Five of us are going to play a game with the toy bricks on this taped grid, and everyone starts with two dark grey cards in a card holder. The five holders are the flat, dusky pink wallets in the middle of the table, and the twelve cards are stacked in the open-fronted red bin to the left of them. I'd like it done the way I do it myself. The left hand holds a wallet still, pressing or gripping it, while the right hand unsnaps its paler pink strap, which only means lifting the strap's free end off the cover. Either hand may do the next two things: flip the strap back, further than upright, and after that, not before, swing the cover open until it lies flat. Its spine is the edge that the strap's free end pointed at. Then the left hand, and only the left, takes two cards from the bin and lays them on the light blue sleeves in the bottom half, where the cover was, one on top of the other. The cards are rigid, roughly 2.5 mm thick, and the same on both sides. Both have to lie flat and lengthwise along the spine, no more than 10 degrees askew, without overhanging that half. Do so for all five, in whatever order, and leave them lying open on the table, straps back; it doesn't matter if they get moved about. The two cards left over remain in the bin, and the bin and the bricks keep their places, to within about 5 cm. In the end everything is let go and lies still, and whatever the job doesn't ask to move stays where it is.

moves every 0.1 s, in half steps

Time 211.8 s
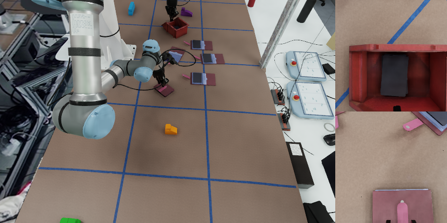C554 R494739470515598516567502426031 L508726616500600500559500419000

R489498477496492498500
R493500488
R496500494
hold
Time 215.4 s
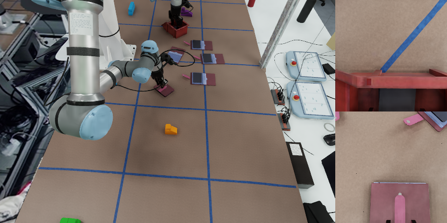C554 R492738467515598514570500428031 L516743622500600500559500419065

L500512498
L500512498
L500510498
L500510498
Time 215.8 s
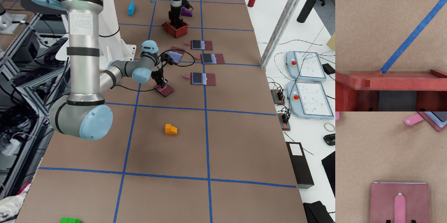C554 R492738467515598514570500428031 L516744622500600500559500419065

L500510498
L500510498
L500510498
L500508498
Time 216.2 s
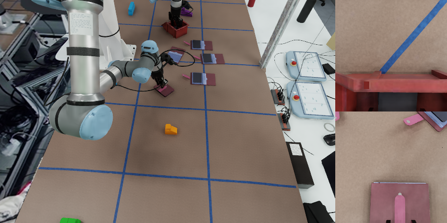C554 R492738467515598514570500428031 L516745622500600500559500419065

L500508498
L500508498
L500510498
L500508498
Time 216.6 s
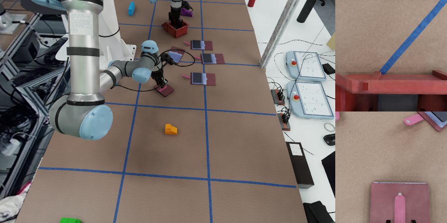C554 R492738467515598514570500428031 L516746622500600500559500419065

L500508498
L500504498
L500504498
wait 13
L500498500
L500496500
hold
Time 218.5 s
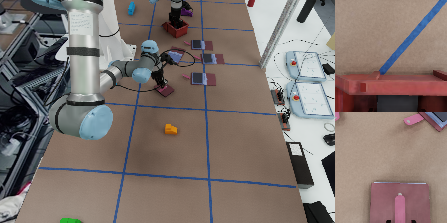C554 R492738467515598514570500428031 L516747622500600500559500419065

hold
hold
hold
hold
hold
hold
hold
hold
hold
hold
hold
hold
hold
hold
L500504500
L500504500
L500504500
L498504500
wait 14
L502498500
hold
hold
hold
hold
hold
hold
hold
hold
hold
hold
hold
hold
L498500500500500500460
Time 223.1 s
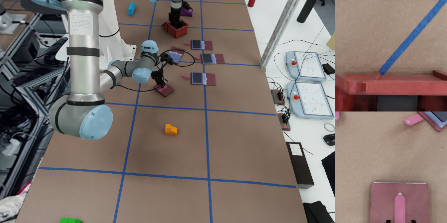C554 R492738467515598514570500428031 L516747622500600500559500419065

L498500500500500500460
L498500500500500500460
hold
L498502500500500500460
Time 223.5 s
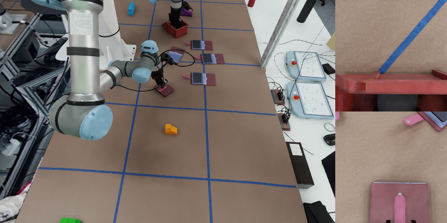C554 R492738467515598514570500428031 L516747622500600500559500419054

L498502500500500500460
L498502500500500500460
L500502500500500500460
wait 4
L500490502
L500478502
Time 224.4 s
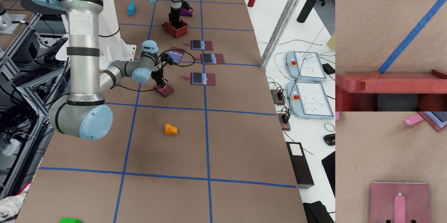C554 R492738467515598514570500428031 L516747621500600500559500419054

L500440502
L500402502
L500374502
L500356502
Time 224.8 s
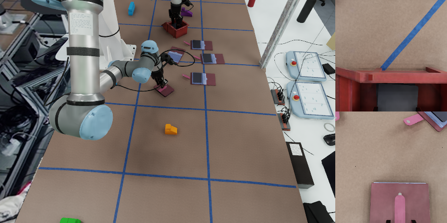C554 R492738467515598514570500428031 L515739621500600500559500419054

L500346502
L500342502
L500340502
L500340502
